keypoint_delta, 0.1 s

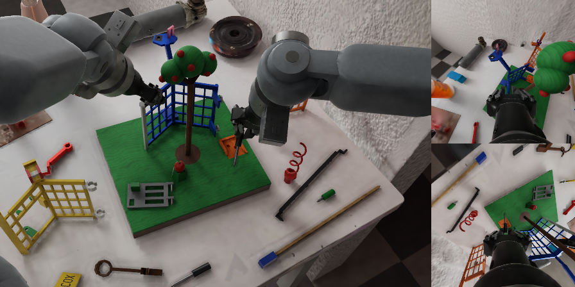R 110 748 552, -14 95 29, -99 -16 5, 13. L -65 686 595, 34 82 45, 81 -1 -58, 24. Camera 845, 6 81 58, 100 -8 0

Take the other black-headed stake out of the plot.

R505506482484503475510506479 L500500500504500497497500503
